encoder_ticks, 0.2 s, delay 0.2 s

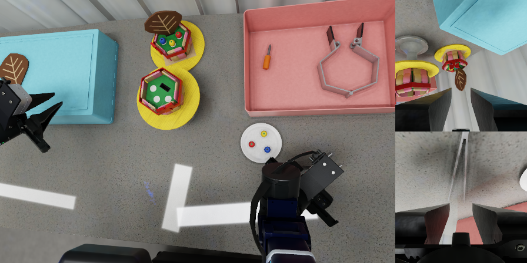R joints 0 107 30 17 31 37, 312 -328 57, 39 -48 -78, 72 69 -6, 33. L joints 8 103 61 -6 34 46, 454 217 213, 62 -47 -63, 71 68 18, 25. Camera 322 -210 726, 13 21 -97, 3 -98 -21
2042,3270,2393,2238,2405,2464,33,2134,3222,2746,1982,2436,2570,25

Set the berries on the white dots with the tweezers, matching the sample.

2059,3356,2349,2399,2457,2533,34,2134,3222,2746,1982,2436,2570,26
